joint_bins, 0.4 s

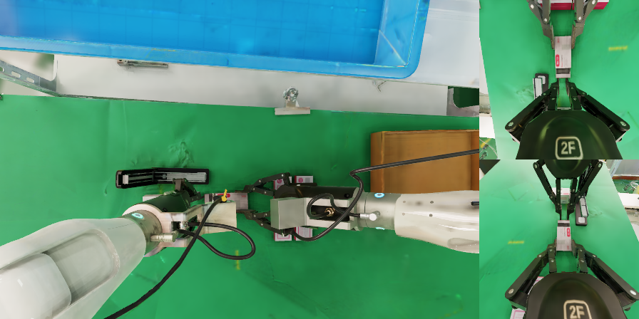R joints 83 -61 -76 21 -46 -77 -33, 372 -73 17, -1 76 -65, 100 1 1, 36. L joints -103 72 90 -78 100 67 -60, 373 17 16, 1 -27 -96, -100 -2 0, 15. Camera 467 -11 679, -1 -9 -100, -2 -100 9

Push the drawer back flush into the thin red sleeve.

128 128 128 128 128 128 128 94 128 139 128 134 129 129 123 39
